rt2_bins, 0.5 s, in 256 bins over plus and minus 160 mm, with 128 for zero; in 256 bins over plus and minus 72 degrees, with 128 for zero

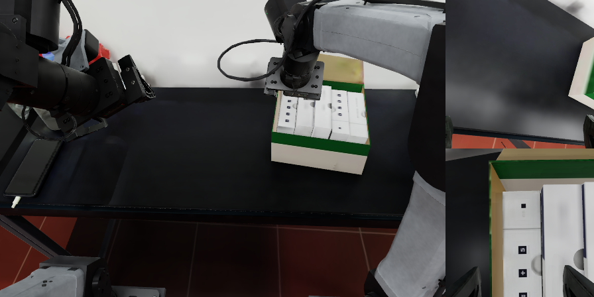R 417 -110 126, 45 -7 -89, -16 -99 0, 62. L 257 189 230, 58 -24 -78, 23 -87 43, 98. Camera -83 -2 555, 62 6 -78, 5 -100 -3

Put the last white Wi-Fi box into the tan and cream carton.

0 99 128 197 130 122 128 0 128 128 128 128 128 128 0
